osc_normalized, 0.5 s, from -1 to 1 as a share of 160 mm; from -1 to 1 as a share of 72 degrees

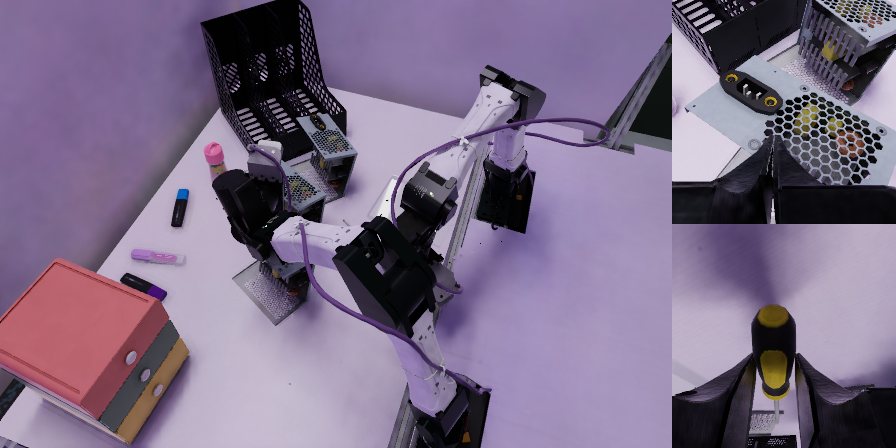R 172 29 59, 5 4 -100, 52 85 6, 26. L 441 -8 168, 18 -96 -20, -98 -18 -2, 0. Camera 84 595 942, 21 -57 -80, -94 -35 0

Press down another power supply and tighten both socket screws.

[0.001, 0.005, -0.001, 0.003, -0.001, -0.002, 1.00, 0.000, 0.000, 0.000, 0.000, 0.000, 0.000, 1.00]
